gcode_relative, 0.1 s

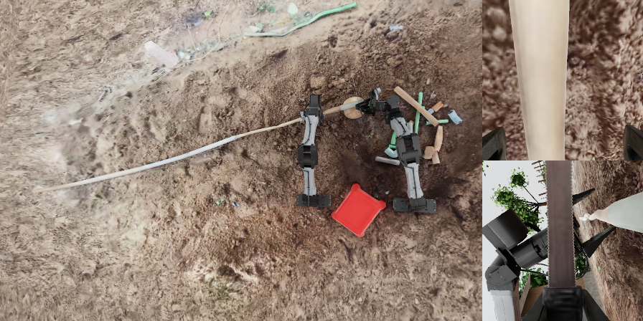R 531 13 144, 7 100 -1, -27 1 -96, 21. L 531 237 71, 28 0 -96, 93 24 27, 79. Camera 2 -2 1916, 12 36 -92, 4 -93 -36

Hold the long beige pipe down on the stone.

T1 G91 G1 X0.0 Y0.0 Z0.0 A0.0 B0.0 C0.0 S0.0
T2 G91 G1 X0.0 Y0.0 Z0.0 A0.0 B0.0 C0.0 S80.4
